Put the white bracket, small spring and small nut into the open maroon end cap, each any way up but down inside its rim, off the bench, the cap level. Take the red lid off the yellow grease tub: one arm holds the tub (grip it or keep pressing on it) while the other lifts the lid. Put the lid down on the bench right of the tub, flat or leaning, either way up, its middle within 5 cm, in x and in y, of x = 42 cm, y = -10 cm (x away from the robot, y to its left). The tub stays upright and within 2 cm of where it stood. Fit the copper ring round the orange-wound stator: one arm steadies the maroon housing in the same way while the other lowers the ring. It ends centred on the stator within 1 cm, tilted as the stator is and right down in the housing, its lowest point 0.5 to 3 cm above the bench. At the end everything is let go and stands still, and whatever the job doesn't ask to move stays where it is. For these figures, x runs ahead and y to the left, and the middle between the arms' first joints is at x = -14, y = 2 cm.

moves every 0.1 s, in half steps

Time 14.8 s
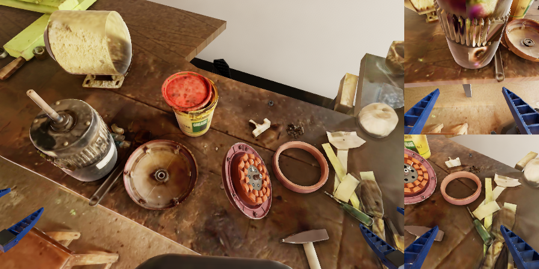C559 R598635274471559576594503534102e594598162 L396636285536557573590498457102e392631183

R477496534508484507500
R454492568515466513500
R444492582518460516500
R447492584516460517500
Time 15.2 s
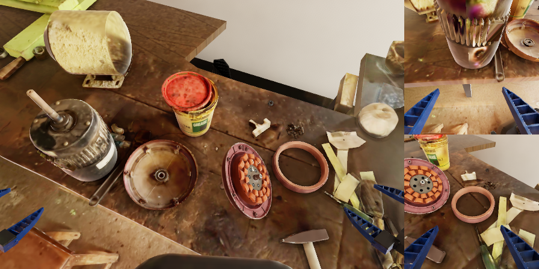C559 R589633287449547572583506555102e604604175 L396636285536557573590498457102e392631183

R447492584516460517500
R447490584518460516500
R447492584516462517500
R449492583512464516500
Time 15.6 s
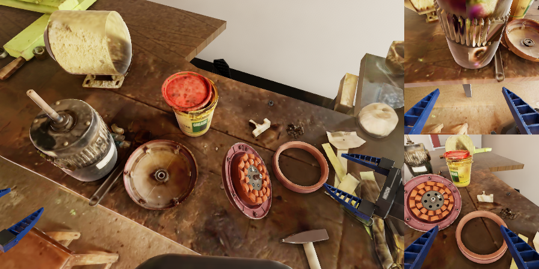C559 R578632303425532558563507577102e614609199 L396636285536557573590498457102e392631183

R454494580502472510500
R460494577495478505500
R465496571484486500500
R470498570474494493500
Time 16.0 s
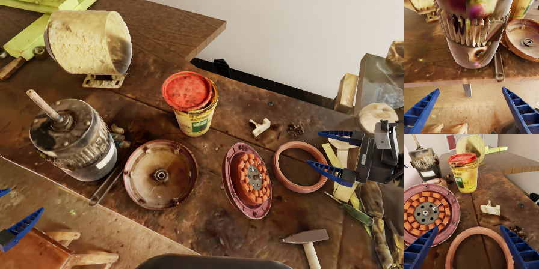C559 R570632318417534545552517583102e615607223 L396636285536557573590498457102e392631183

R473500563470502486500
R475504561467506483500
R472508557471508478500
R466508559475510473500e480458568
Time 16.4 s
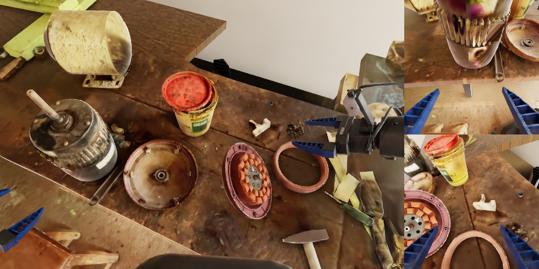C559 R565635330426555539561528574102e613600239 L396636285536557573590498457102e392631183

R457512557485514469500e482458555
R454516553492514463500
R447520547495512460500
R441518550497512460500
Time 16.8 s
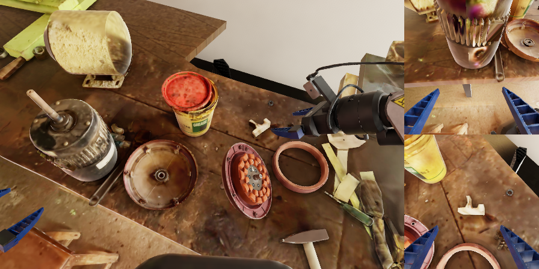C559 R557640342451576542576515563102e607593251 L396636285536557573590498457102e392631183

R441522546498510462500
R444526541496510462500
R462544525495506477500
R478556511494500491500
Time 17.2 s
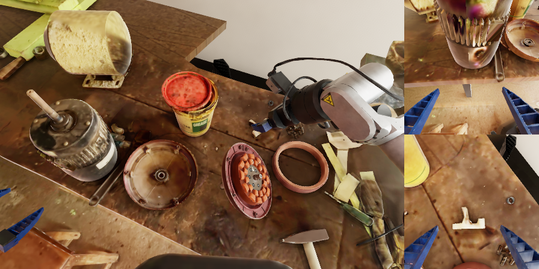C559 R548647349470586542582500558102e598592263 L396636285536557573590498457102e392631183

R498542502
R498514500
hold
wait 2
R498524502
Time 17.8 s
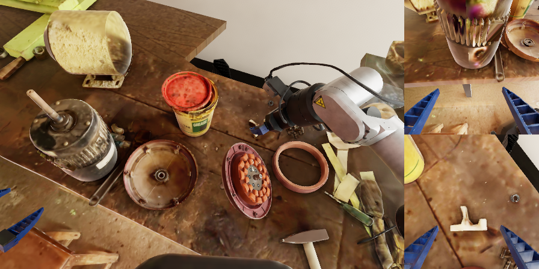C559 R548651349471587541582500557102e597594264 L396636285536557573590498457102e392631183

R495548505502496500500
R496554499
R498542498
R500530500
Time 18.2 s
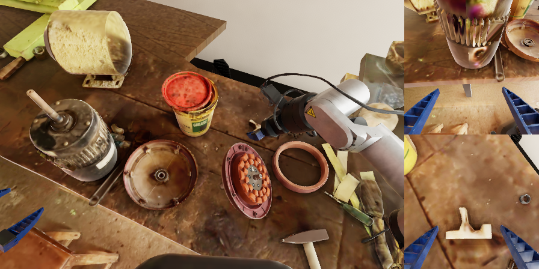C559 R547660350471586541581499559102e596598264 L396636285536557573590498457102e392631183

R500524498
R502514498498500500460
R500506498498500500460
R500502500500500500472
